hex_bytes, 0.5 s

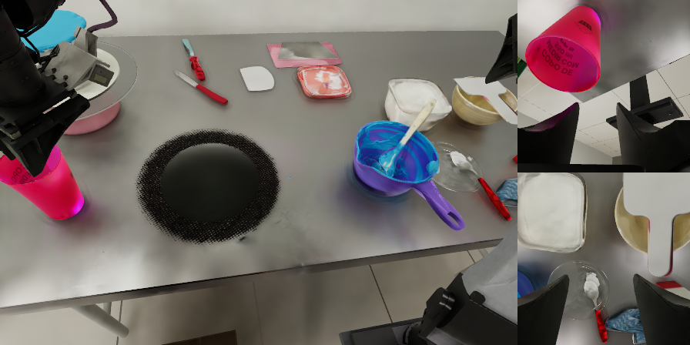R 518 315 516, -9 78 62, 99 1 12, 69. L -284 326 260, -6 100 6, 85 8 -51, 40. Camera 502, 6 79 61, 100 -8 0

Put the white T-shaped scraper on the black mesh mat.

7E6A179D27FD8988213888038048157FE8028128CE
